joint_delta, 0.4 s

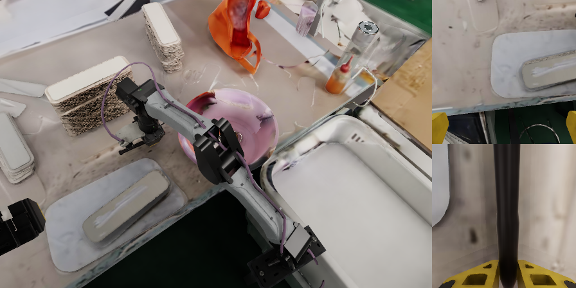R joints 19 153 145 -72 -3 -76, 511 -40 32, 13 10 -99, 98 10 14, 13. L joints 13 77 97 -83 6 10, 274 278 312, 47 0 -88, 3 -100 1, 94. Camera 9 22 811, 42 -27 -86, -48 -88 4

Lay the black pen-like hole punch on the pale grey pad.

R503522503497512501487
